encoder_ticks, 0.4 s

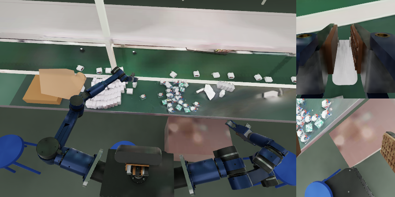R joints 98 -50 -153 -60 -145 -88, 237 -502 374, 56 1 -83, -52 -78 -36, 75. L joints 4 83 -28 97 -41 148, 765 127 88, 61 -13 -78, -20 -98 1, 13. Camera -125 -29 1229, 52 2 -85, 7 -100 2
3163,1475,312,1371,396,1052,75,2095,2987,1727,3149,1580,3731,13

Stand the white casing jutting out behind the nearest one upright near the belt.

3163,1475,312,1371,396,1052,75,2106,3002,1744,3150,1588,3734,0
